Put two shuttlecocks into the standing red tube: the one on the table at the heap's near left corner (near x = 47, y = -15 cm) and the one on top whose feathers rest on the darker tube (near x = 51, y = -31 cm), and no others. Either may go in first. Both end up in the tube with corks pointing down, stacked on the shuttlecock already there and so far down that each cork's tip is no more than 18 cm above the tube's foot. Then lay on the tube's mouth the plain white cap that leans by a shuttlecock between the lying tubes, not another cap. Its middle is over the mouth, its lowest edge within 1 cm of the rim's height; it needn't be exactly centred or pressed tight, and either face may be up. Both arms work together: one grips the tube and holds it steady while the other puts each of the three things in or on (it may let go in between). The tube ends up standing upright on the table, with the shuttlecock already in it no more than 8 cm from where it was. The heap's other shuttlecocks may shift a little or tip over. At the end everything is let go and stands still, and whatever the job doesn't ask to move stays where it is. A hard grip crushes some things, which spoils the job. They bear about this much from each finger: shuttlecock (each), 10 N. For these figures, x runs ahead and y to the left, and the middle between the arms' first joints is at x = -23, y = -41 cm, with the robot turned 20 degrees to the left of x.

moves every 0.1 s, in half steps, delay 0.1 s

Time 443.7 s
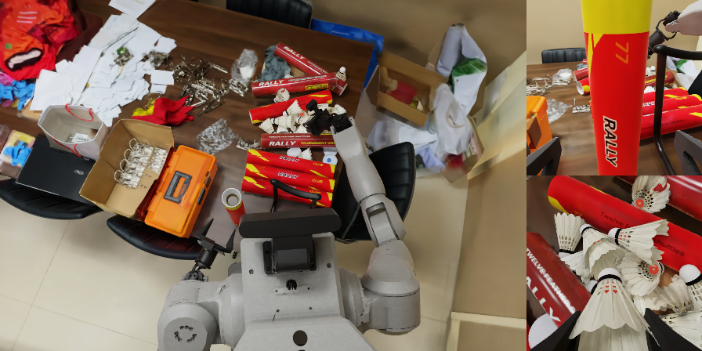C573 R544855422447575541566506575049e595798295 L463831307544505590590499456090e443781161

R477392480495470488500 L524502554
R466370473497464486500 L527502562
R460366469497464486500 L525500562
R452378452497462484500 L524502556
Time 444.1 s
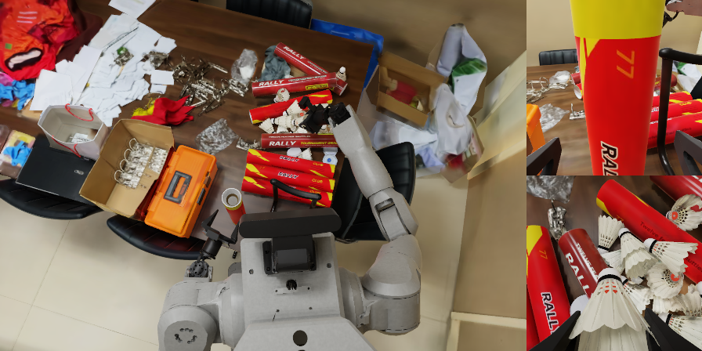C573 R536835413446581522547507588049e604792300 L468832318544505590590499456090e445787168

R443392439497460484500 L522500552
R435402431497458486500 L517500537
R433406431499458486500 L512500527
R433408431501458484500 L505502512
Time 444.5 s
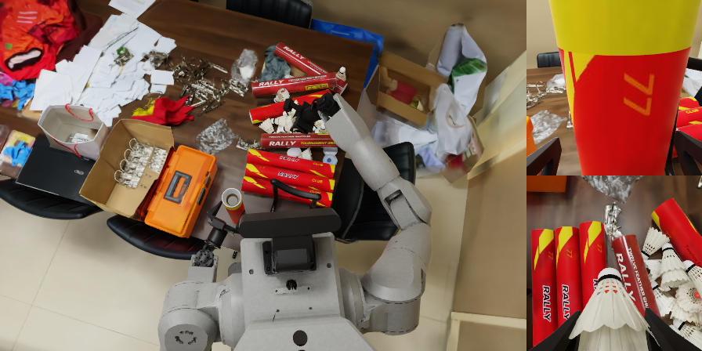C573 R522818397451587502520509598049e610782308 L471831326544504590590500456090e447792173

R429408428503456486500 L502504504
R426412424505456486500 L502504500498498500470
R426418422505456486500 L502502500498498500470
R424422416507454485500 L502502500500500500483
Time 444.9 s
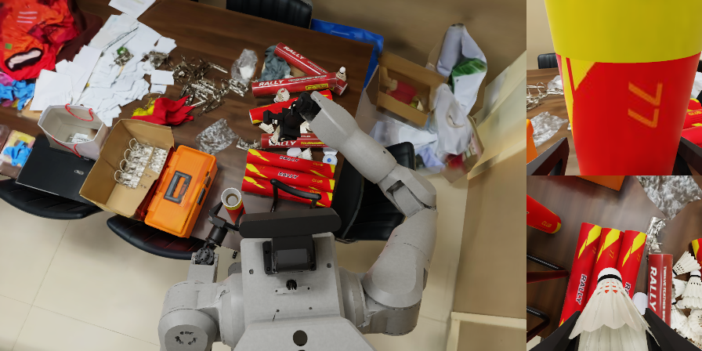C573 R509804379462592488489509599049e610773318 L471831326543504590590500457067e447793174

R420422418509454487500 L502502498500500500493
R413422411509452487500 L502502500500500500493
R413428409509450485500e450412580 L502502500500500500493
R413432407511450483500e439398584
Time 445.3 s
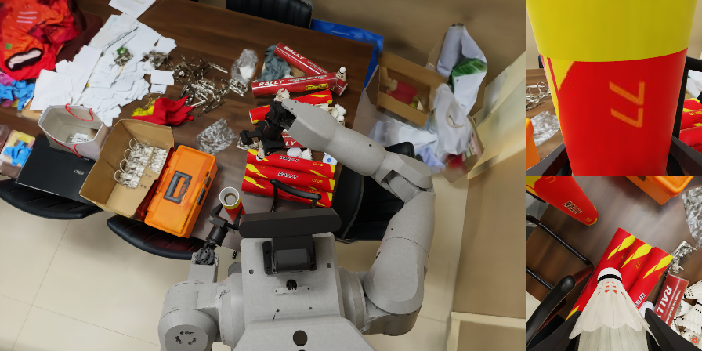C573 R494792361477595481461509592049e604762329 L471831326543505590590500457067e447793174

R412430397514446481500e423388586 Le490498499
R405428382516440477500e397380588 Le490498499
R392426361516432475500e367370588
R393450355518432471500e350374577
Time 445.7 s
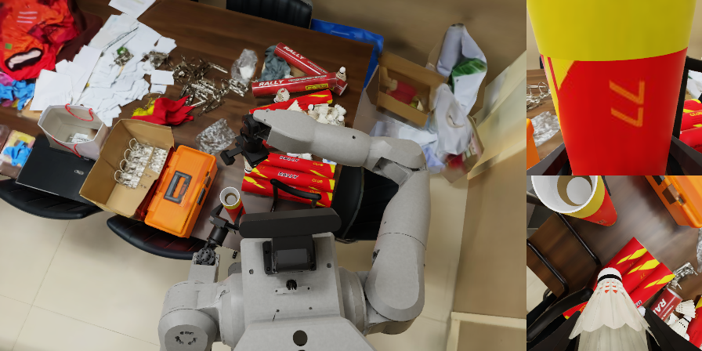C573 R483785347492598481440510580049e592748340 L472831326543504590590500457067e447793174

R399470356518432471500e335378563
R419512381516446475500e360410543
R441546405514458481500e388442525
R464568441509474491500e431474511
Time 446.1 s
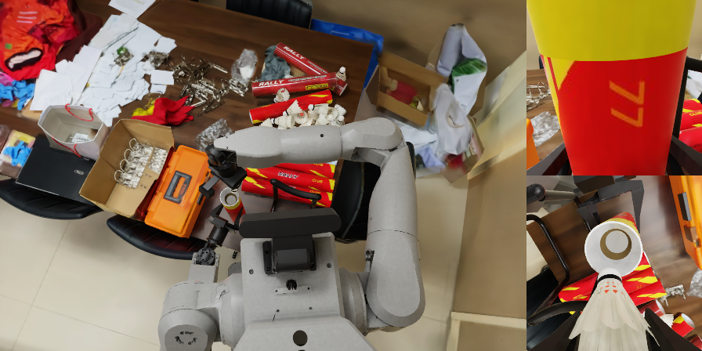C573 R470786328510599490421514560049e575737347 L471831326543504590590500457067e447793174

R486570471502490496500
R498544500
R497530508
R498514502e500492502
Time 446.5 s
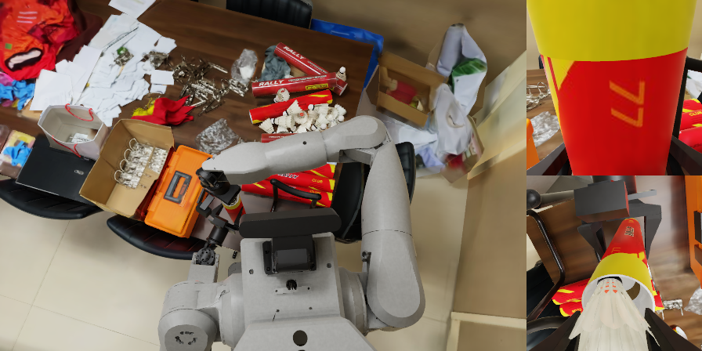C573 R469797323513599490419516556049e568736348 L471831326543504590590500457067e446793174

R498506502e500488504
R500498504
R496496504
R496498504
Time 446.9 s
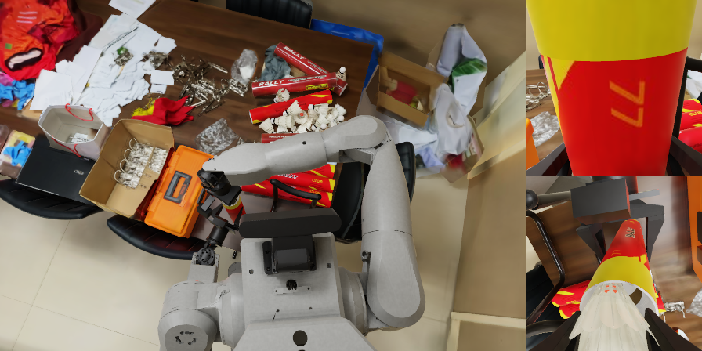C573 R469798323512599490419516556049e568735348 L471831326543504590590500457067e446793174

R498498504
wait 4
R498500500502500502529
R498500500500500500528
R500500500500500500517
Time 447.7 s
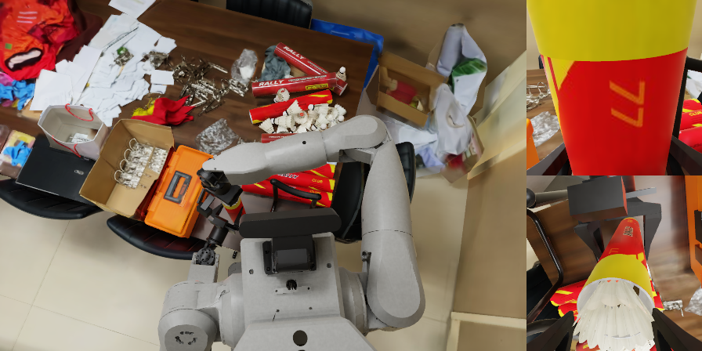C573 R468798324512599491419515556075e568735348 L471831326543504590590500457067e446793174

hold
hold
hold
hold
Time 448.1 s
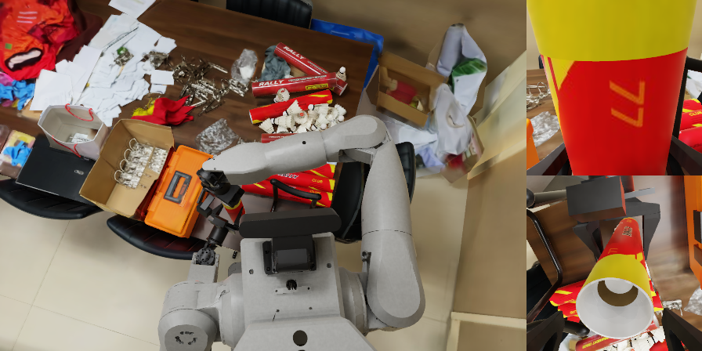C573 R468798324512599491419515556077e568735348 L471831326543504590590500457067e446793174

R500490500
R500478500
R505464518496508504506
R509456537491516507506
R527478568483532511510e568496497
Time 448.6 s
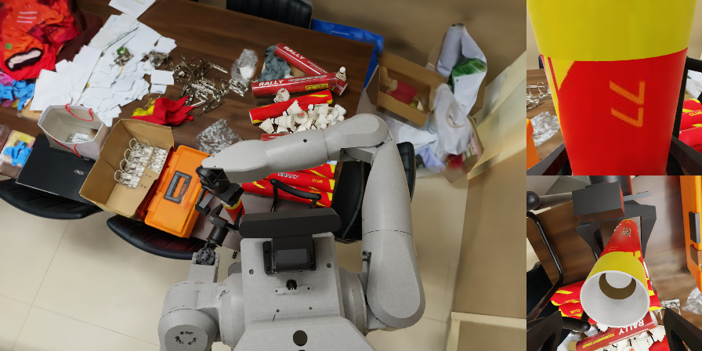C573 R468791326508599488420514558082e572734348 L471831326543504590590500457067e446793174

R541506591477542512507e589516489
R550532606477552514505
R550546600475554514500
R552564584473556512500
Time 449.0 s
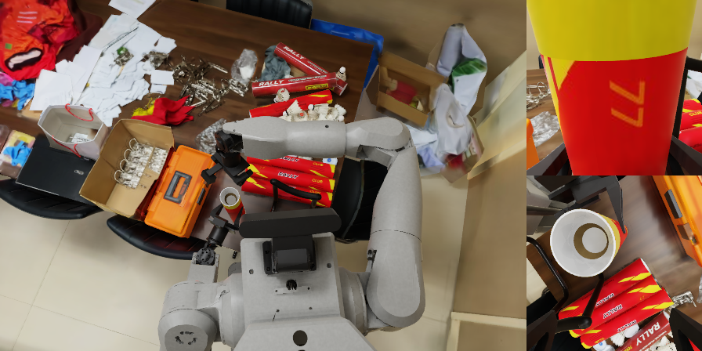C573 R474791345491596473440516578089e586740345 L471831326543504590590500457067e446793174

R550574580473556510500
R548578576475556508500e553566458
R548578576477556506500e545562457
R548576580482558505500
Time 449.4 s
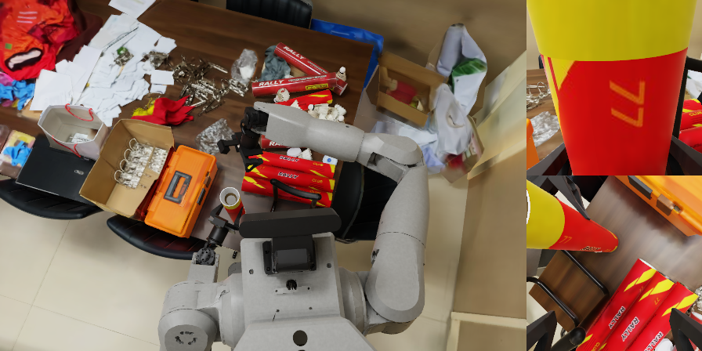C573 R483805361473590465472527592089e596753337 L471831326543504590590500457067e446793174

R544578578482560505500
R547594570484558501500
R547602566486558501500
R550594574490558499500
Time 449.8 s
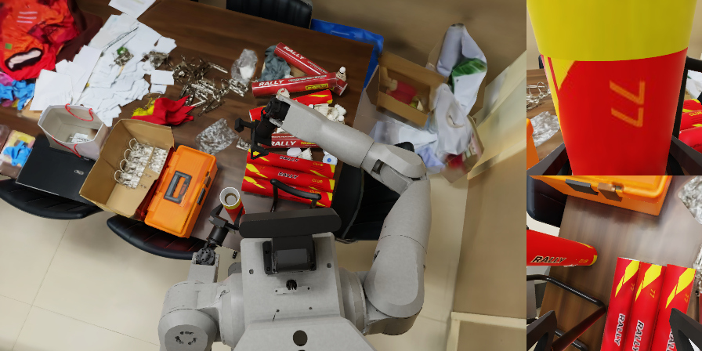C573 R489822375457585471509536593089e602762331 L471831326543504590590500457067e446793174

R549578590496560500500e519510485
R547584588502560498500e508534473
R544592578504558498500
R539610561506556500500
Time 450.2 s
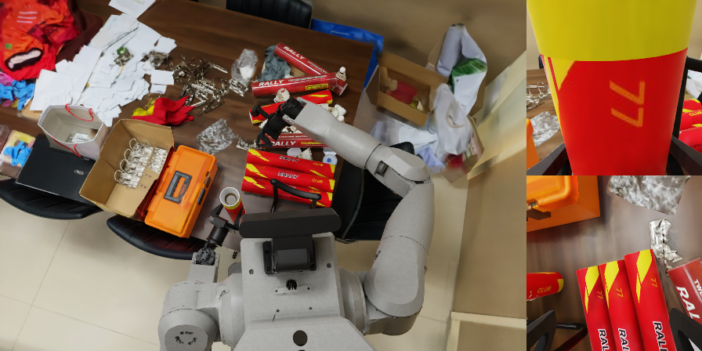C573 R498833397448586496548533582089e603767326 L471831326543504590590500457067e446793174

R534620559508556501500
R522620556514554503500
R516618557520552506500e459562459
R504612554523548508500e450552466
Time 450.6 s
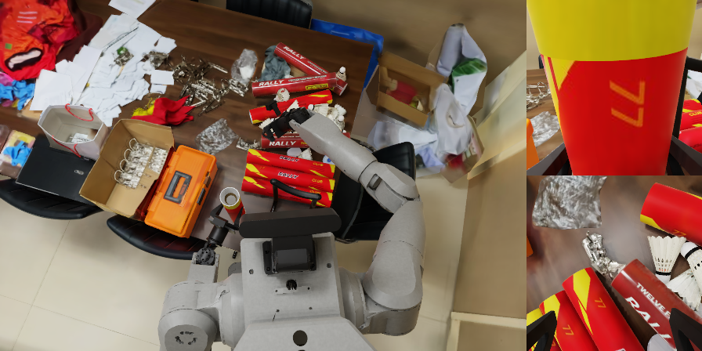C573 R505854412451583527575525561089e597780317 L471831326543504590590500457067e446793174

R499604558528544506500
R484584555523532508500
R469580538515522507500
R470554524508510505500
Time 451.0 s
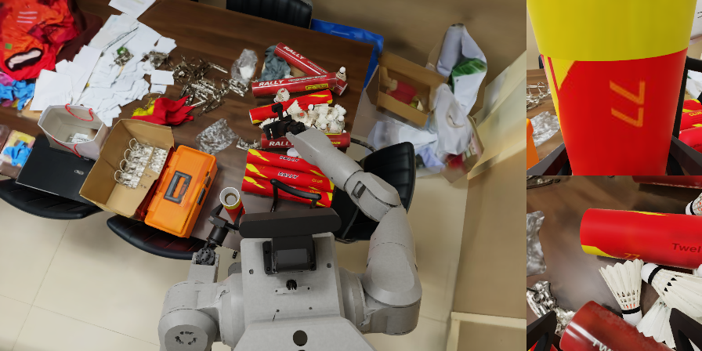C573 R505871424457574551587520544089e586788313 L471831326543504590590500457067e446793174

R475530512
R484508505
R501500510
R506498506
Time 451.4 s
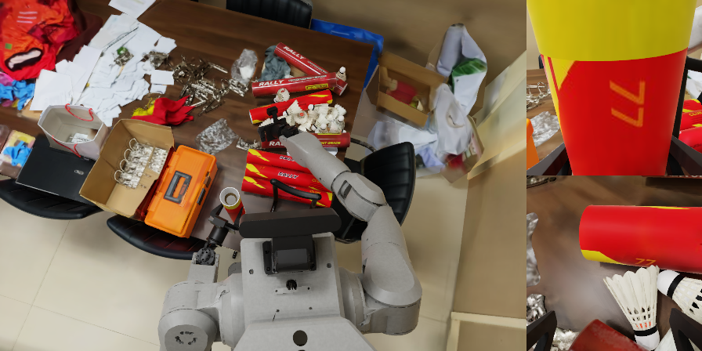C573 R501875425456573552587521544089e578789314 L471831326543504590590500457067e446793174

R504500502
hold
hold
R497512510500502498500
R490522521
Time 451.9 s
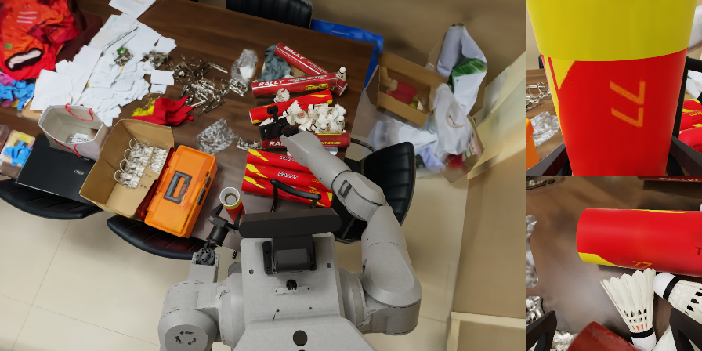C573 R502876426457573553588520543089e575788315 L471831326543504590590500457067e446793174

R480530529502502498500
R463526531
R458524523
R463522515498498498500
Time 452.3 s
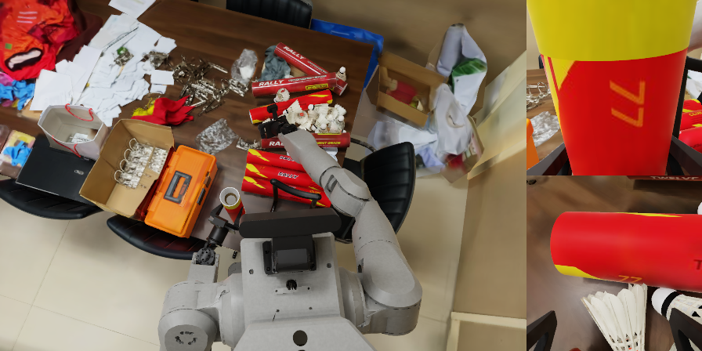C573 R500883431458573554589519542089e563786317 L471831326543504590590500457067e446793174

R460510499498496496495
R459502487496494494495
R456498476494492496495
R466504475495494492495
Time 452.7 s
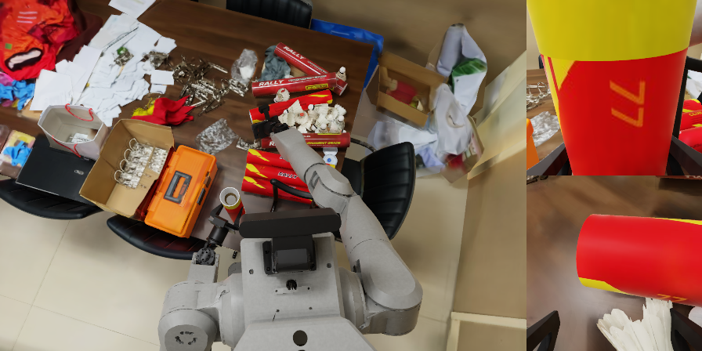C573 R492884430458576551587518545084e551783319 L471831326543504590590500457067e446793174

R464502479496494494495
R460502479494494494495
R455502480494494494495
R451498482496494494495
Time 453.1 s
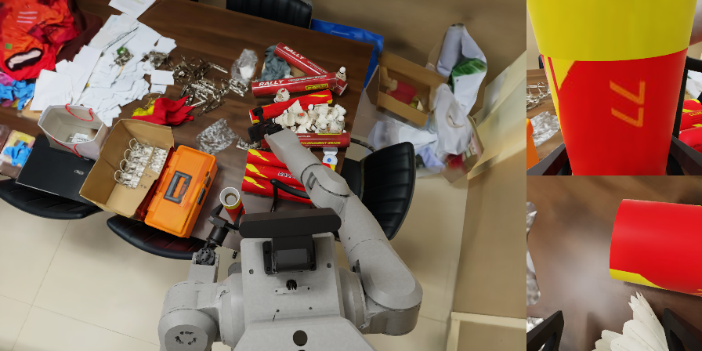C573 R486885426461579547587515548075e548782318 L471831326543504590590500457067e446793174

R457494489496494496495
R467496491496496498495
R489488491498498498495
R501478490500500498495
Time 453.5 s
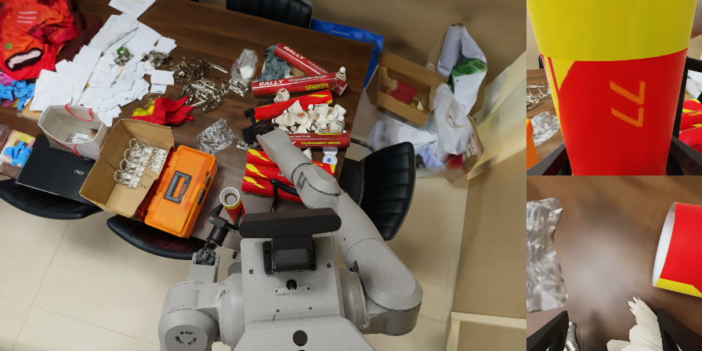C573 R479883424462581544585513550068e546782318 L471831326543504590590500457067e446793174

R517470483504492494495
R540480477505486484500
R536490477512472473500
R518492477517464465500
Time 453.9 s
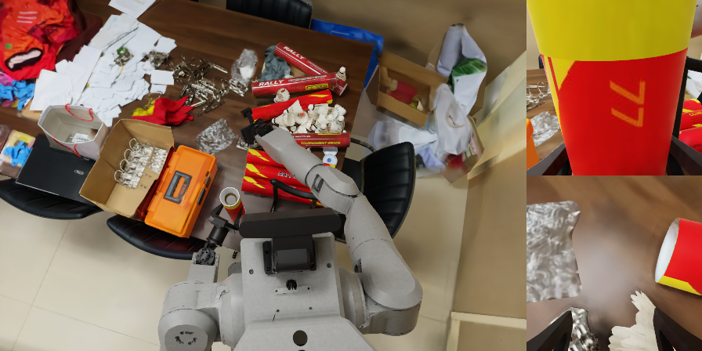C573 R483878421465582545580502559063e559784319 L471831326543504590590500457067e446793174

R500488480519460465500
R491476487521458468500
R499474492521460466500
R509478493521462464500e525482518
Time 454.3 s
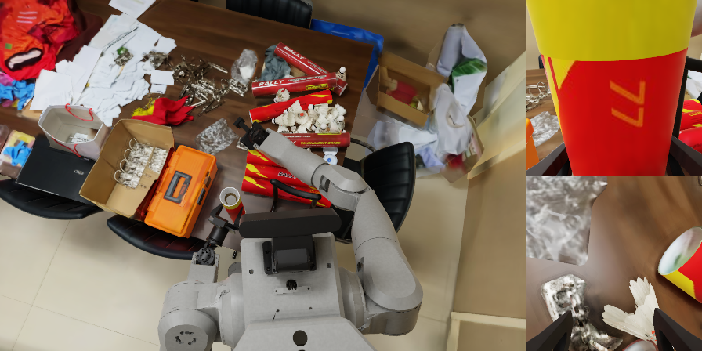C573 R481876415472584547556475579063e565782322 L471831326543504590590500457067e446793174

R511484491521462464500e521484516
R505488486519460465500
R501498488512468473500
R498496504509480483500
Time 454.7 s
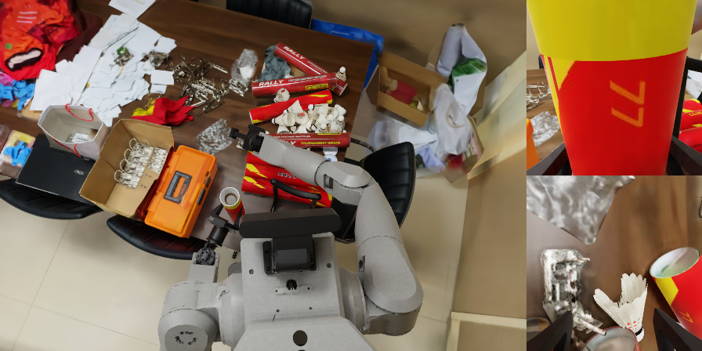C573 R482876411479583551525454585063e568779325 L471831326543504590590500457067e446793174

R497504516507492490500e479508492
R493514517e467518483
R490524503
R491532487
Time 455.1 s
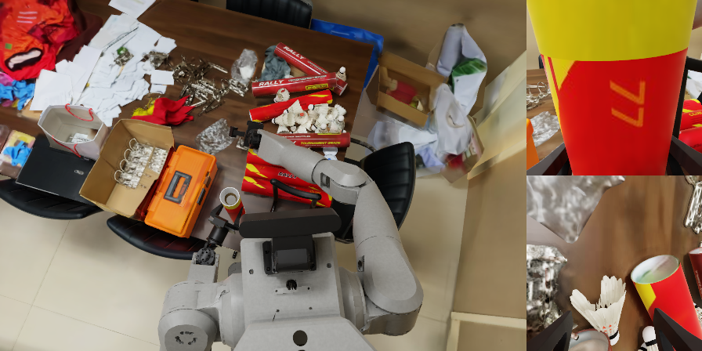C573 R482875417481582554521450584063e565779325 L471831326543504590590500457067e446793174

R495520490
R498506496
hold
hold
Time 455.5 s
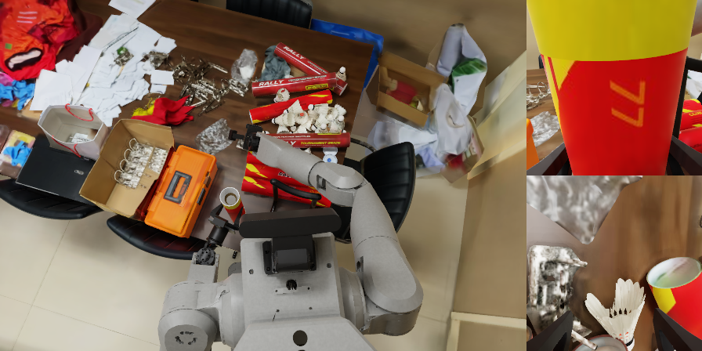C573 R482878415481583553520451585063e562780324 L471831326543504590590500457067e446793174

hold
R500502502498498496500
R502504504499496492500
R499504510499496490500
R495502514499498490500
R493506515499498492500e459506491
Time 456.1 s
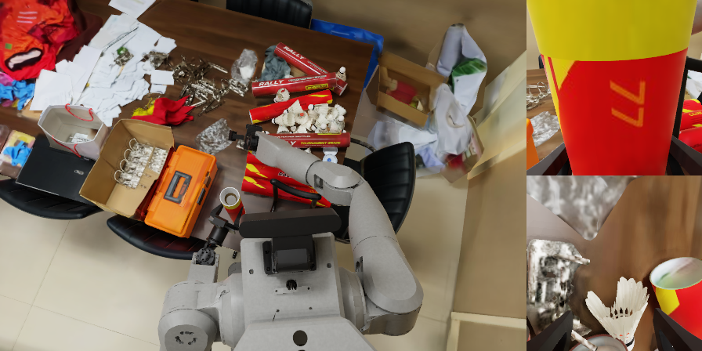C573 R483880416484585551516451586063e559779324 L471831326543504590590500457067e446793174

R491510513e461510485
R494518506
R496528498
R496528500
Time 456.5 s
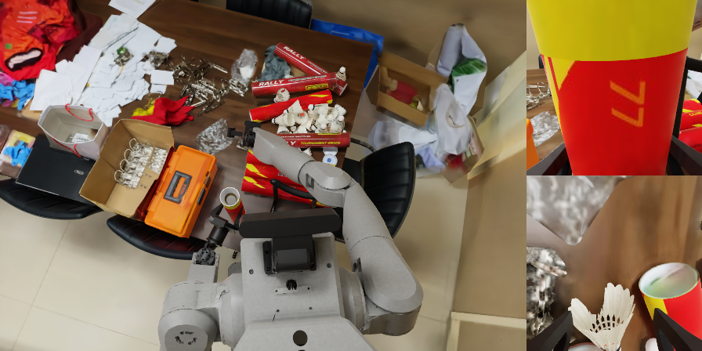C573 R482882420486585551514451586063e551779322 L471831326543504590590500457067e446793174

R494520504
R492516503
R496518502
R504520502
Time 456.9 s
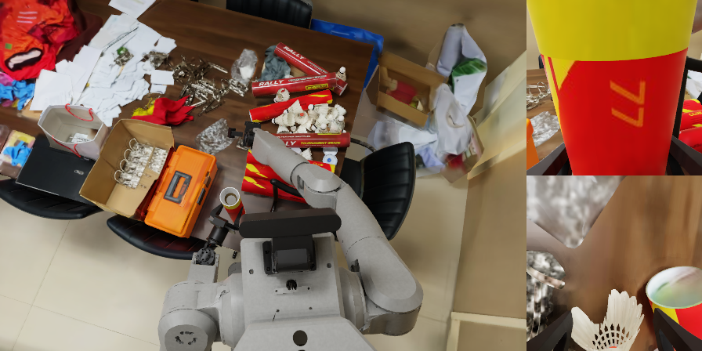C573 R482885422486585551515451586063e544779320 L471831326543504590590500457067e446793174

R508520501
R512516497
R512514497
R510512495500502500495
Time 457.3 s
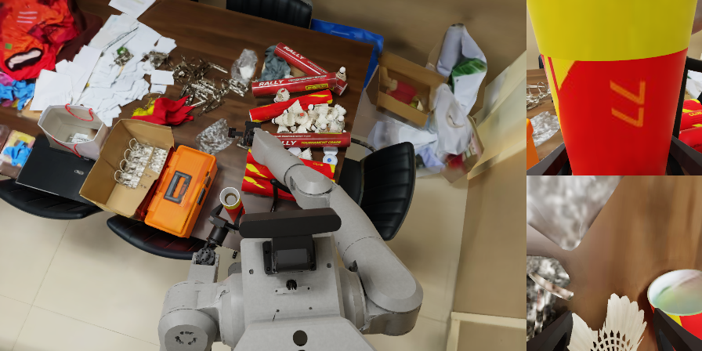C573 R482886423485584551514450586063e539779319 L471831326543504590590500457067e446793174

R511512493498502500495
R507510492498500500495
R507508492498500500495
R506508494498502498495
